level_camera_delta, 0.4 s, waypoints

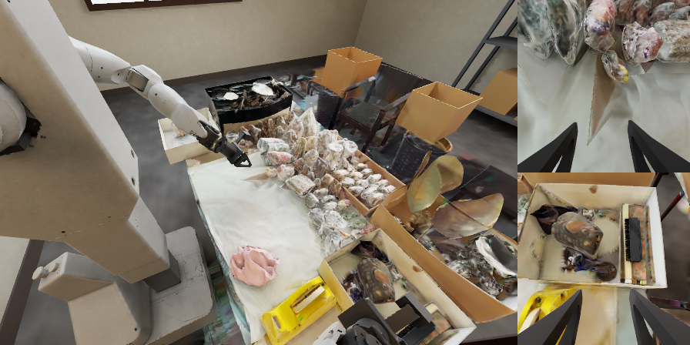R 249 529 69, 59 75 31, 46 0 -89, 49. L -56 615 655, 63 76 15, 44 -20 -87, 52. Camera 721, 0 72 69, 100 0 0

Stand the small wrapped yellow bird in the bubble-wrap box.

R500500500500500500501 L530493493500495498499
